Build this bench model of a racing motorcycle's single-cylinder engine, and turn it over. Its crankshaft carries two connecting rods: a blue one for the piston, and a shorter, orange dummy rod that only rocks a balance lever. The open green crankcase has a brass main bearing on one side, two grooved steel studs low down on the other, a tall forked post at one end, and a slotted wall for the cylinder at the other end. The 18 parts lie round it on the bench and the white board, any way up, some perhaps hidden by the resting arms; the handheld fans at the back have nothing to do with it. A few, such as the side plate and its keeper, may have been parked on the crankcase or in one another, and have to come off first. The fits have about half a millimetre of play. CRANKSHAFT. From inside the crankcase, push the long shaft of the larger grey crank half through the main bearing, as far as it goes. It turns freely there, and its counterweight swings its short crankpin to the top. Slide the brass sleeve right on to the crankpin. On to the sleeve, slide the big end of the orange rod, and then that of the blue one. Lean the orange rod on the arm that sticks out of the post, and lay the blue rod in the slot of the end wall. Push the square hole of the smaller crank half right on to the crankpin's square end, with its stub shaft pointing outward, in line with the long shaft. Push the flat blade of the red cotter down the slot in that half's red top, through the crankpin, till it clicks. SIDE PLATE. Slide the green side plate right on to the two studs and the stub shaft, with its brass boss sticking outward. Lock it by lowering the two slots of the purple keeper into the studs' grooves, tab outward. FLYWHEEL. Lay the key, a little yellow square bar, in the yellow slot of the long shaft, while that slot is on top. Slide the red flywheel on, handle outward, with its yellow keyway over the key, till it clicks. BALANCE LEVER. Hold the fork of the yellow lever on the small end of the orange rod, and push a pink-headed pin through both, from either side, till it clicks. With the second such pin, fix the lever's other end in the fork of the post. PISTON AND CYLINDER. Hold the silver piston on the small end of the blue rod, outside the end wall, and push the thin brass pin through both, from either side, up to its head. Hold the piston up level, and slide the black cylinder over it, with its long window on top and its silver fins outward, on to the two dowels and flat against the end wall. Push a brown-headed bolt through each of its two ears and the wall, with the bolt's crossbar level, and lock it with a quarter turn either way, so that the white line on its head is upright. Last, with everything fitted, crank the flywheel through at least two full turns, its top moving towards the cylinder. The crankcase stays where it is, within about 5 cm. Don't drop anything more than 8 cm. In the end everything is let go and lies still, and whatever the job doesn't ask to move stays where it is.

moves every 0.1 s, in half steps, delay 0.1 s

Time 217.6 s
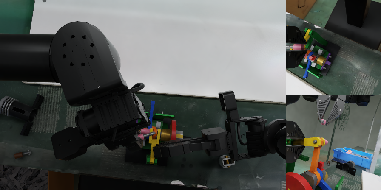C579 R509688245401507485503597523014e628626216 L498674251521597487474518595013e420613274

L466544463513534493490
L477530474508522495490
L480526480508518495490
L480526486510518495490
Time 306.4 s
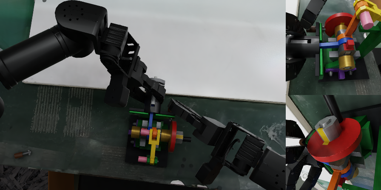C579 R525710280445561557431429509017e630633203 L512712282545584468414550511050e419642271

hold
hold
hold
R498500498500500496490
R498500498499500494490
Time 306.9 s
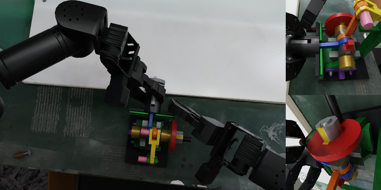C579 R525709280446562557429431509017e630633204 L512712282545584468414550511050e419642271

R498498498499500490490
R498500498498500486490
R498498498496500484490
R498500498496500482490
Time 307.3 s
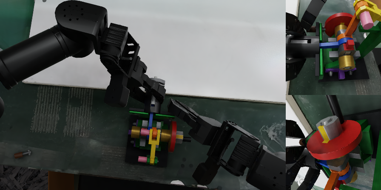C579 R525709280452567556423437510017e629634206 L512712282545584468414550511050e419642271

R498498498498498480490
R498498498498498480490
R498500498498500484490
R498500498498500486490
